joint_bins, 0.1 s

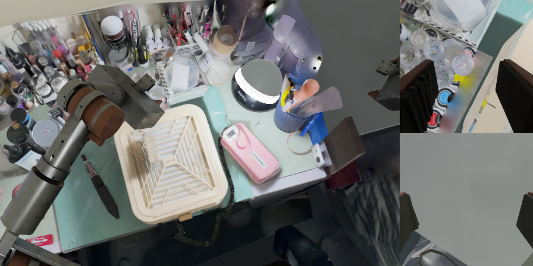R joints -79 53 102 -120 41 114 -19, 461 -438 105, 30 2 -95, 63 -76 18, 72. L joints -131 -90 130 -78 -31 82 9, 592 85 112, 22 -41 -89, -89 -45 -1, 43. Camera 218 88 1021, 27 -9 -96, -32 -95 0

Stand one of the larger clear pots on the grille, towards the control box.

128 128 128 128 128 128 128 254 117 125 128 151 112 125 160 153
